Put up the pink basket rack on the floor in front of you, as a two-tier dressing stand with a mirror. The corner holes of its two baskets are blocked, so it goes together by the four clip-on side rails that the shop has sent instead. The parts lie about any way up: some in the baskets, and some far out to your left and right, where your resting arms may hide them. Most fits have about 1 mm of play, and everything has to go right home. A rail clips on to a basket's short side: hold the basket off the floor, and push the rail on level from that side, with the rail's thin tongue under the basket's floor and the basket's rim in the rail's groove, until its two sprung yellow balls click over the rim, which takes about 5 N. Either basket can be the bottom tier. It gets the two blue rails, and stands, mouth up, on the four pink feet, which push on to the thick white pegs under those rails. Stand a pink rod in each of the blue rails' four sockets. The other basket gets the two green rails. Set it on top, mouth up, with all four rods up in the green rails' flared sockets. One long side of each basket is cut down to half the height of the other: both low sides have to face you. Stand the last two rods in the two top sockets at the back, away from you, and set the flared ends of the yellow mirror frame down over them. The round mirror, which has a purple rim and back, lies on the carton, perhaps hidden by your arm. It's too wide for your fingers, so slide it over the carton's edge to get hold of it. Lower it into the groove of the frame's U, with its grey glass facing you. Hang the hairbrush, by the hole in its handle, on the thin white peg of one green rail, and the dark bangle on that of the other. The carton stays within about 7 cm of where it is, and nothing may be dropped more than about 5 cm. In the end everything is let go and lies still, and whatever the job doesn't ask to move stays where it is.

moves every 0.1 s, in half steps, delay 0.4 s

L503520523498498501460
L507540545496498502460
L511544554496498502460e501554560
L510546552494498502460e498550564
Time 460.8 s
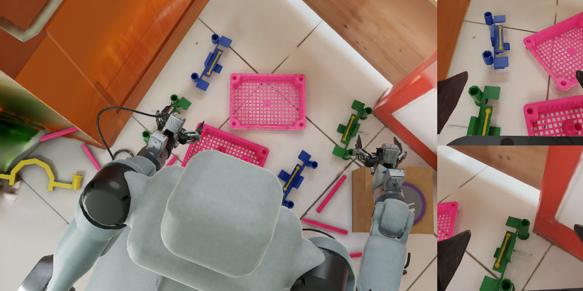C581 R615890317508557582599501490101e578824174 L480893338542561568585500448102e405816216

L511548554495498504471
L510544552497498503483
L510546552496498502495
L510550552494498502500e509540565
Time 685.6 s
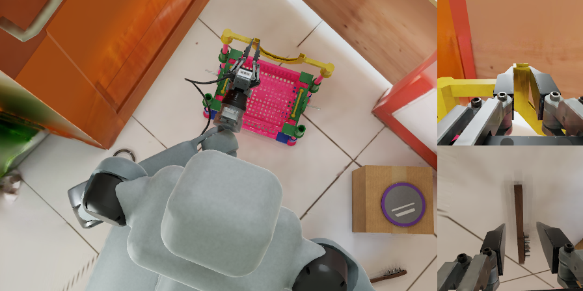C581 R614931206540591511476499597033e612783173 L525849377534499594594502466015e420845266

L500512500499500498490
L502512499
L502514499
L502510499
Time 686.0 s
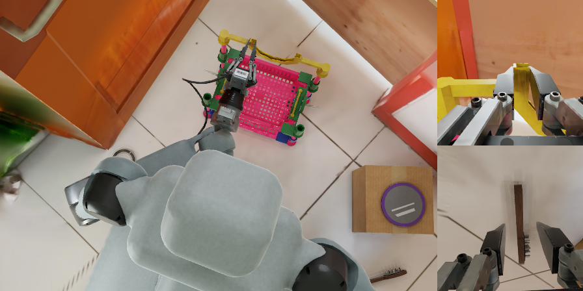C581 R614931206540591511476499597033e612783173 L524852378534499594594502466015e418845267

L502504499
hold
hold
L504504498
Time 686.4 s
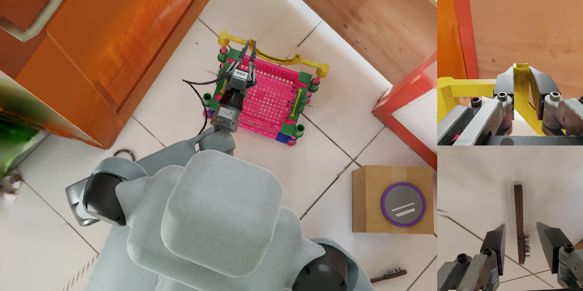C581 R614931206540591511476499597033e612783173 L524854378534499594594502466015e419845267

L502506499
L500506500
Re490498487 L500504500
Re484498481 L500502500501500502514
R500500496 L500502500501500502514
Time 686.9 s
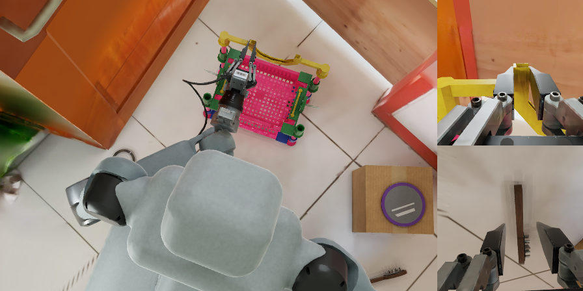C581 R614931206540591511476499597033e612783173 L525854378534499594594501466015e419845267

R508518499 L499502498500500500512
R514536503499498498500e457532470
R513526505e456526466
R516522498500502496500
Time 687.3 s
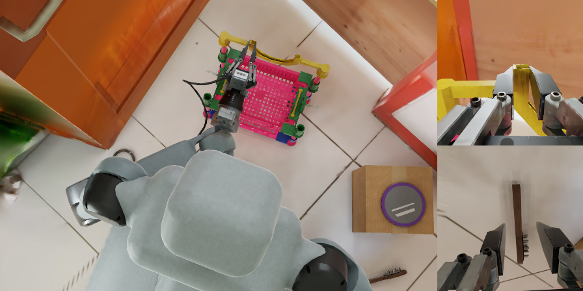C581 R614931207541591511476499597033e609784170 L525854378534499594594501466024e419845267

R517524500501500493500 Le493498509
R512524502501500493500e459532480 Le494498511
R509520501501500493500e453530476
R510516498501502493500
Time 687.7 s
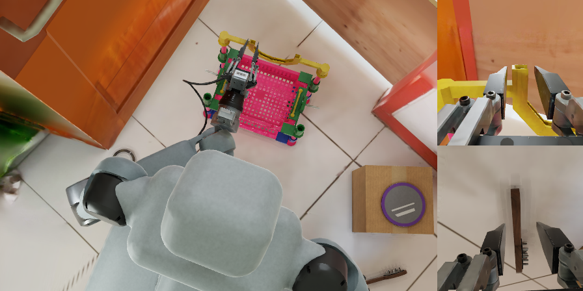C581 R616937207542590512475499597033e603789166 L525854378534498594594501466028e419845267

R511516495501502493500
R509514501501502493500e462524485
R504512498e458520481
R507510497502502495500
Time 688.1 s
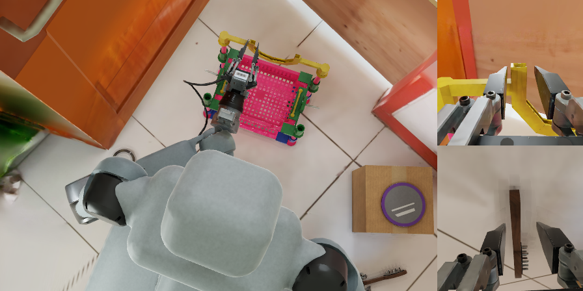C581 R618941208546588513475499597033e595794163 L525854377534499594594501466028e418845268

R512510497503500492500
R506508498
R500504500499500498467e475508491
R500500500500500500467e477506490
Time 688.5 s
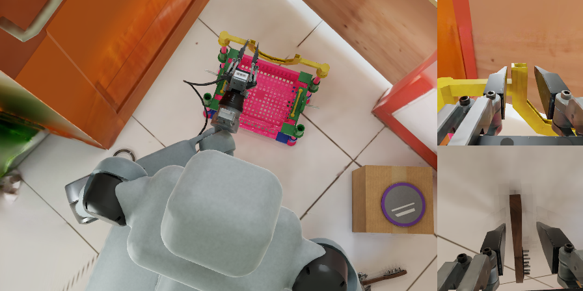C581 R620943208550585514475499597033e589799160 L525854377534499594594501466028e418845268

R498500496500502500478
R501500497500500500491
R500500500500500500491
R500500500500500500491
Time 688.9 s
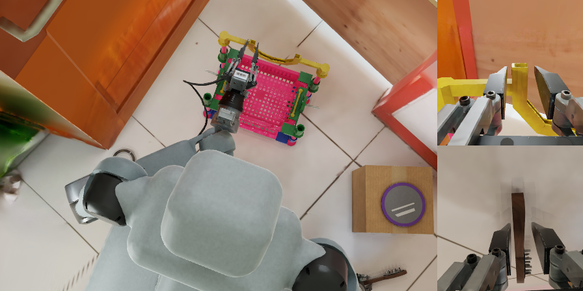C581 R620945209552584514475499597010e586801160 L525854377534499594594501466028e418845268

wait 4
R499454503502500506491
R496410506506500509491
R487416522518502529491e539390478
R473444539531506550491e534394488
R487450538536508550491
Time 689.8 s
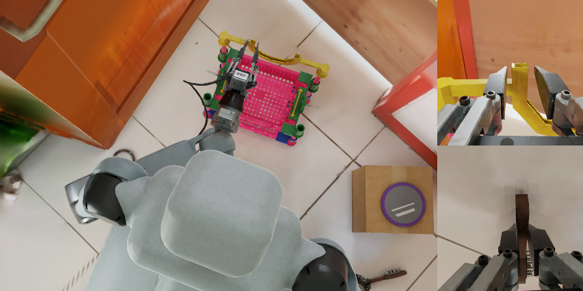C581 R620942208551585514476498597010e586796158 L525854377534499594594501466028e418845268

R489454537536506550491
R486458529532508552491
R493460526529510551491
R492460527524516553491
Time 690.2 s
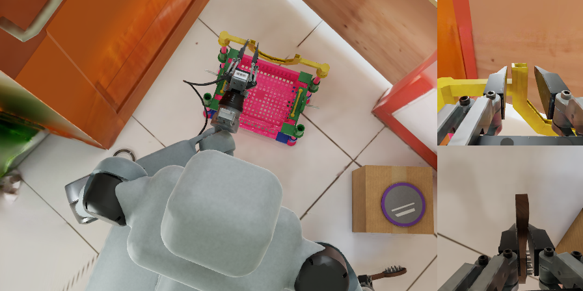C581 R616929215525592530484473595010e594779156 L525854377534499594594501466028e418845268

R493460526516520554491
R491460532508524551491e541490533
R491462532501526549491
R488470524495522541491 L491500471
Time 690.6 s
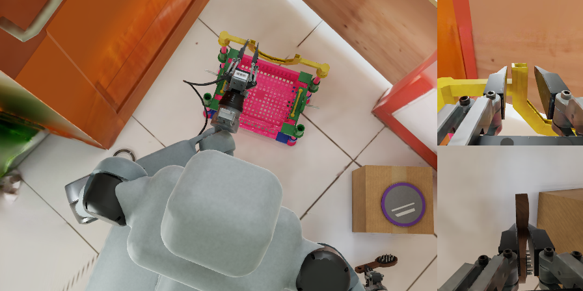C581 R611921222492586550509451587010e600770159 L525854377534499594594501466028e418845268

R492476518491520532491 L479502444
R487476522489522531491e546474544 L469512424494504502500
R485474528489522531491e546472548 L459518421492506501500
R481474527491520530491 L439534430484508504500
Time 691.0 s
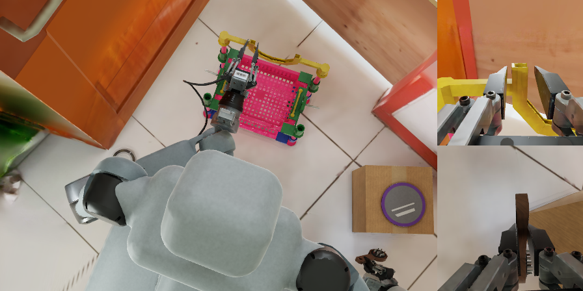C581 R609913228472578555541458581010e607768165 L524854376534498594594502466028e416844267

R482474529490524528491 L426552435477512507500
R484472535487526527491 L418554443478512509500
R482472540489526526491 L421552444480510508500
R481472542488526524491e479500474 L422556441480510510500
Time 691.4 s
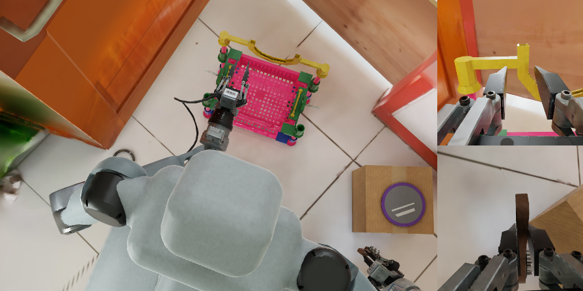C581 R606908234465576555562475574010e614764172 L515859361537505593593501463028e405837261

R481472544487528522491e467506462 L422558441480510510500
R487466559491532521491 L423562443480510510500
R486466562490530519491 L423562443480510510500
R483472559490530517491e480506478 L422564441481510512500e454426508
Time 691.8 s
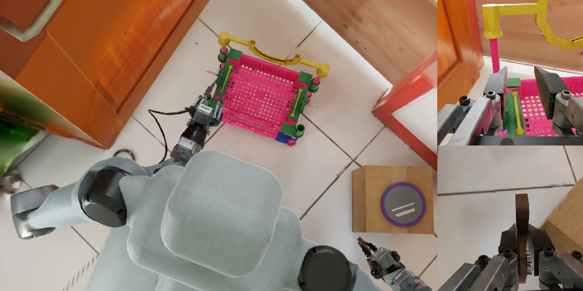C581 R603904240462574555579496562010e616761174 L498871350543522587590501455028e387822260

R480474562490532517491e477512475 L422564441483510511500e463432509
R482472578493536514491 L420566442482508509500
R483472587494536511491 L418568443483508511500
R480476590495536509491 L418566443483510511500
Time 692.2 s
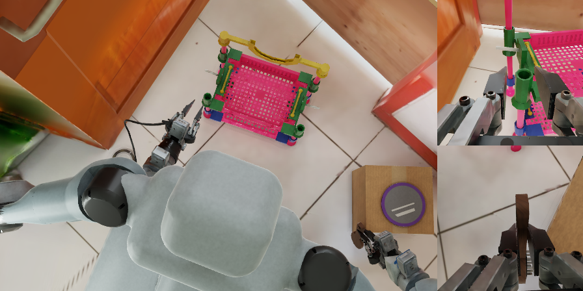C581 R601898250465575557591512541010e612762169 L483884339547537580586500449028e375806263

R481480592496536506491 L418566443482510509500
R476484596494536502491 L418566443484510509500
R476488600494536500491 L418568441484510509500
R472488611497534497491e539556553 L415570440485508510500e493478494
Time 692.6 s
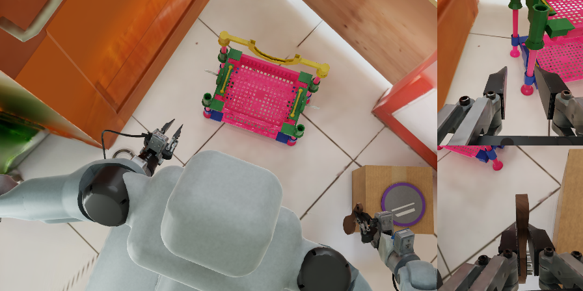C581 R599894266476576560597521513010e611765168 L467897327549549572583499444028e369795267

R473490610495532493491e528584553 L416568441487508510500e496486484
R476490573498518496491 L447542465491504506500
R477490581501514491491 L444542469494506507500
R483502597495524483491 L435552457491508506500
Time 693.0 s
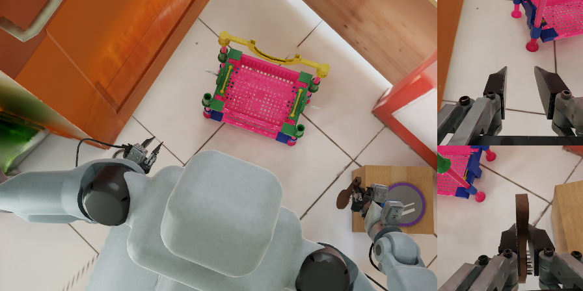C581 R597893285494579561597519484010e614774173 L451910316551559563579497439028e367789270

R466494628499516477491 L414570442489508511500
R464496629501506470491 L418570441491508510500e505514455
R468506617499500466491e466624624 L421572444494506511500e512526439
R468512606496496465491e479588634 L414574447497504514500
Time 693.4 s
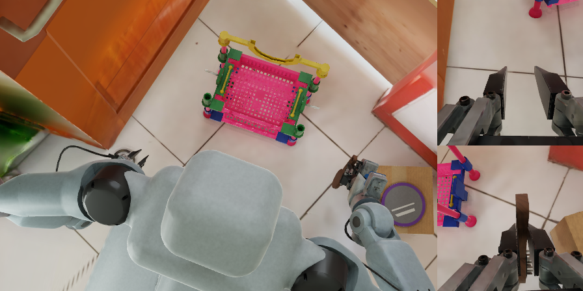C581 R595894301512582556594509466010e612796183 L439920308551565557576496436028e367788267

R464514575498494475491 L446544468499502509500
R450516546499498487491 L479516491
R463516521497500493491 Le504502477
R471510518e515500548 L504500498e505500470
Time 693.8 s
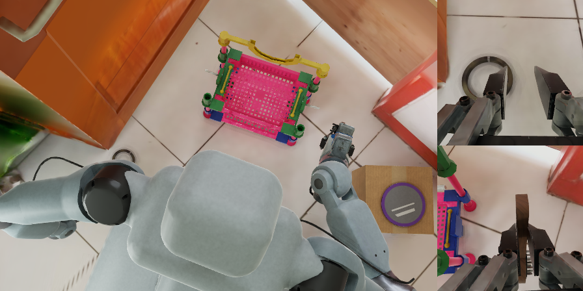C581 R589894325533576555592486465010e601826200 L423934297548571551574499432028e368791261

R492506507e529486534
R502500504
hold
hold
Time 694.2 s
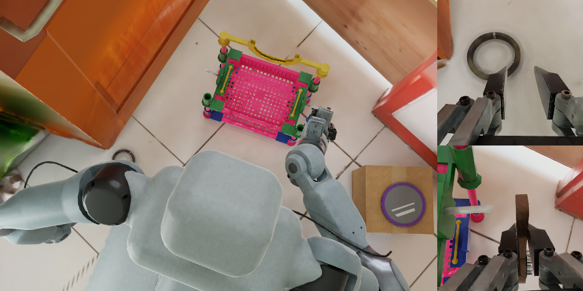C581 R580896332536575555592481466010e597834212 L421936296548571551573500432028e369793257

hold
hold
hold
hold
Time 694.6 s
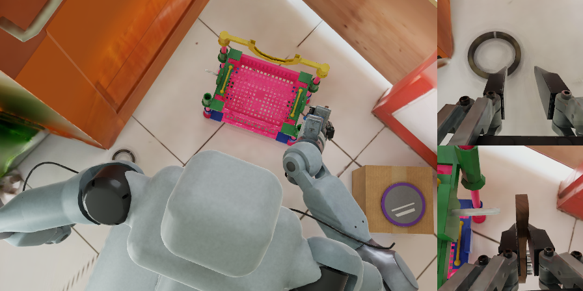C581 R580896333537575555592480466010e599833215 L421936296547572551573500432028e370794255

hold
R495500504498500496491 L513520516
R490502506498500494491 L524536527
R484502509498498496491e511498532 L527536534503500497500
R493502505e524486531 L513522521e517528478
R499498507 L509520516e514522477
R495500504 L508518519
R492502501e513492521 L512518519
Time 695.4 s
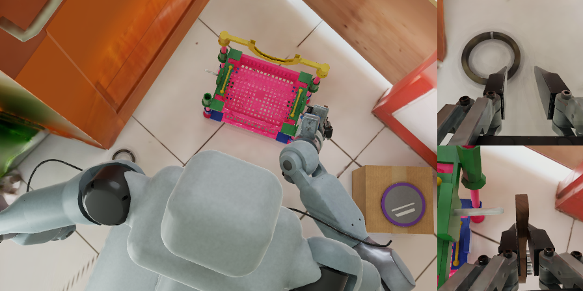C581 R579897333538575554591477466010e599833217 L425941299548571551573499432028e372798253

R494502500e519488525 L511514517
R497498503 L509512511
R495500504 L507510508e511514485
R493502503 L507510508e512514482
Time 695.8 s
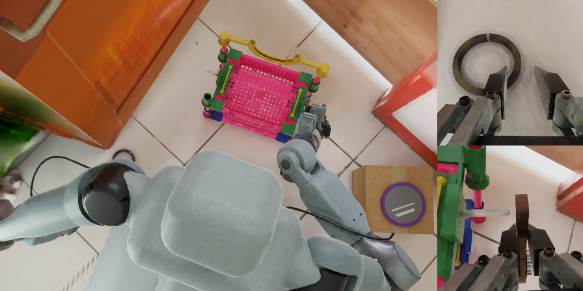C581 R578897334539575554591477467010e602832221 L426945302548571551573499432028e375803251

R493502503e508494520 L502506510
R491502504e510492524 L499504507
R491500506 L502500506
R491502504 L502500504500500500473
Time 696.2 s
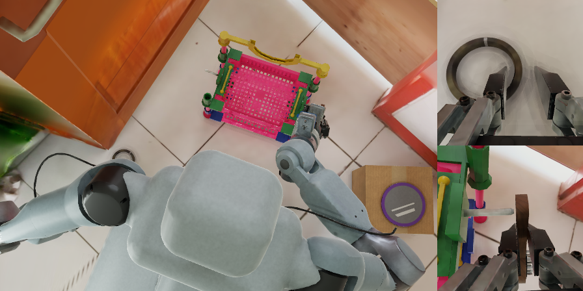C581 R578897334539574555591477467010e604830224 L429947303549571551573499432028e376805250

R494502502 L502500504500500500473
L502500504500500500483e503502492
L502498504500500500492e503502492
L501498502500500500492
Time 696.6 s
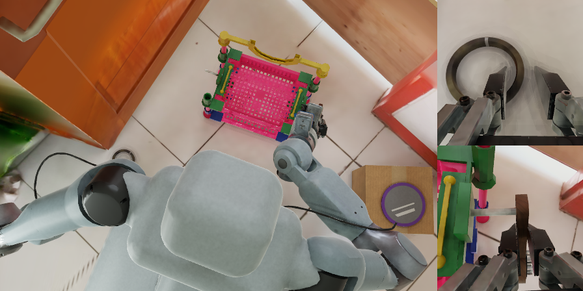C581 R576898335539574555591477467010e604830226 L428947304548571551573499432018e377806248

L503500501502500499492
hold
hold
L500498504
